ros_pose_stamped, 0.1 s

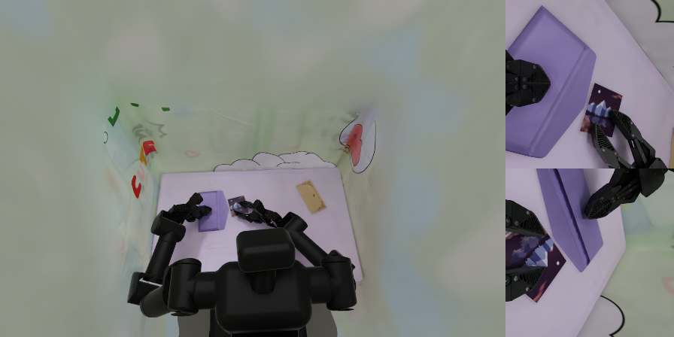R 445 85 16, 44 77 -46, 87 -50 1, 45. L 429 241 27, 36 -53 -76, -83 -56 0, 0. Camera -93 30 1410, 48 -1 -88, -3 -100 0
right_pose: {position: {x: 0.4449, y: 0.0852, z: 0.0157}, orientation: {x: -0.739, y: -0.430, z: -0.450, w: 0.258}}
right_gripper: {position: 0.0450}
left_pose: {position: {x: 0.4288, y: 0.2413, z: 0.0271}, orientation: {x: 0.828, y: -0.443, z: 0.303, w: 0.160}}
left_gripper: {position: 0.0000}

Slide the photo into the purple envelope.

right_pose: {position: {x: 0.4335, y: 0.0858, z: 0.0092}, orientation: {x: -0.742, y: -0.433, z: -0.442, w: 0.259}}
right_gripper: {position: 0.0441}
left_pose: {position: {x: 0.4269, y: 0.2414, z: 0.0241}, orientation: {x: 0.830, y: -0.440, z: 0.302, w: 0.160}}
